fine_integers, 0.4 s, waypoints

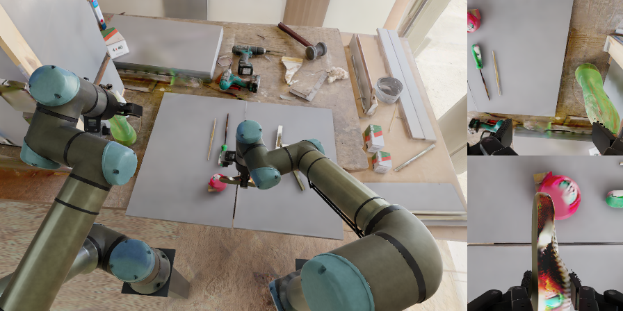R 331 -17 202, 0 -1 -100, 100 -6 0, 43. L 375 365 505, 50 -1 -86, -1 100 -2, 88. Camera -127 18 1151, 51 1 -86, 7 -100 2
33087,-1675,20155,22776,21536,-209,4330,37498,36530,50488,-195,26135,-212,8759

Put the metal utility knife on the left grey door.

26167,8703,18422,22728,21521,-243,361,37499,36531,50488,-196,26136,-211,8760
